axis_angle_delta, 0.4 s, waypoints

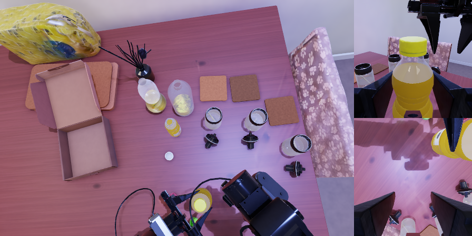R 225 -105 207, -1 5 -100, 71 71 3, 56. L 235 4 187, 61 -79 3, -79 -61 0, 53. Camera 298 -5 851, 25 12 -96, 1 -99 -12

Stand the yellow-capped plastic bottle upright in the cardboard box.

right position: 2.2 -2.5 -0.9; rotation: -0.18 -0.38 -0.91 2.6
left position: 6.2 15.1 3.2; rotation: 0.01 0.03 1.00 23.8; gripper: 1.2
